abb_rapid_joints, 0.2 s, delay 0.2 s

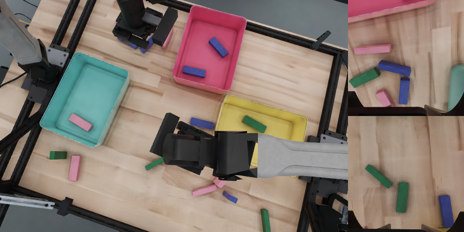R joints 14 113 92 -48 5 17, -96 -51 93, 0 36 -93, 100 -8 -3, 50. L joints 34 100 75 -63 2 42, 182 235 96, -1 -5 -100, -99 13 0, 55. Camera -119 1 710, 16 5 -99, 31 -95 0
T_ROB_R: MoveAbsJ [13.8,113.4,91.8,-48.2,5.0,17.4], vmax, fine, tool0;
T_ROB_R: g_MoveTo 50.1;
T_ROB_L: MoveAbsJ [34.1,99.8,75.3,-63.4,2.2,42.0], vmax, fine, tool0;
T_ROB_L: g_MoveTo 54.8;

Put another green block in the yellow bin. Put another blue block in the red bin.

T_ROB_R: MoveAbsJ [14.5,124.9,100.0,-48.0,6.8,22.7], vmax, fine, tool0;
T_ROB_R: g_MoveTo 49.8;
T_ROB_L: MoveAbsJ [37.6,99.0,65.5,-56.3,0.4,49.3], vmax, fine, tool0;
